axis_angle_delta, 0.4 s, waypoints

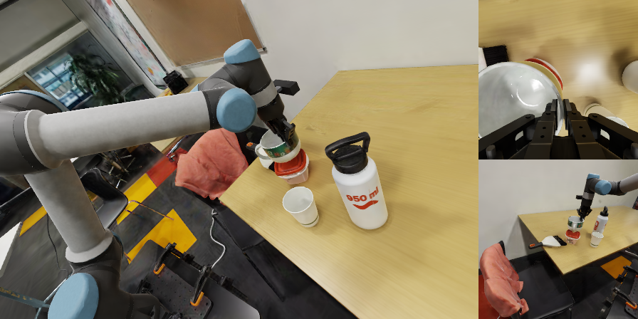R 616 -253 204, 0 0 -100, -42 -91 0, 8. Camera 184 -628 628, 46 69 -56, 48 -73 -50

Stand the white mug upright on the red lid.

position: 0.0 0.0 -3.0; rotation: 0.58 0.79 0.19 0.3; gripper: 0.0
